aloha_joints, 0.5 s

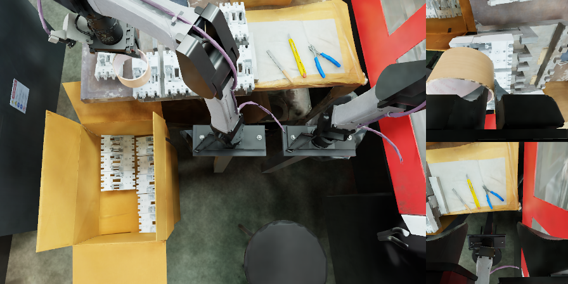R joints -11 86 111 -88 -5 -10, 274 -187 306, 46 0 -89, 0 -100 0, 87. L joints 59 103 101 -83 1 -31, 181 400 181, 7 6 -100, 100 0 7, 9. Camera -187 218 795, 22 -3 -98, -1 -100 3
[1.032, 1.792, 1.758, -1.450, 0.022, -0.545, 0.10, -0.191, 1.503, 1.946, -1.543, -0.086, -0.178, 1.00]

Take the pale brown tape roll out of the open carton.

[0.963, 1.856, 1.690, -1.353, 0.010, -0.713, 0.00, -0.191, 1.503, 1.946, -1.543, -0.086, -0.178, 1.00]
